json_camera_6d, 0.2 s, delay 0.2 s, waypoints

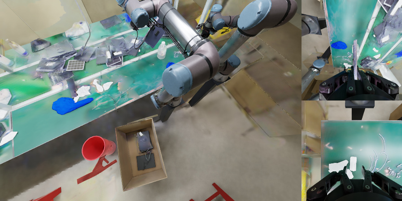R 524 -613 1174, 0 38 93, -89 43 -17, 55. L 12 -513 791, 48 -6 87, -61 -74 29, 12. Camera 1728, 0 -38 -93
{"right": {"position": [0.524, -0.613, 1.174], "rotation": [0.462, 0.822, -0.333, -0.887, 0.428, -0.173], "gripper": 0.055}, "left": {"position": [0.012, -0.513, 0.791], "rotation": [-0.626, 0.673, 0.394, -0.611, -0.737, 0.288], "gripper": 0.012}}

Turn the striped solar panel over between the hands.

{"right": {"position": [0.524, -0.613, 1.174], "rotation": [0.467, 0.822, -0.326, -0.884, 0.428, -0.187], "gripper": 0.055}, "left": {"position": [0.018, -0.509, 0.790], "rotation": [-0.621, 0.681, 0.387, -0.613, -0.730, 0.302], "gripper": 0.000}}
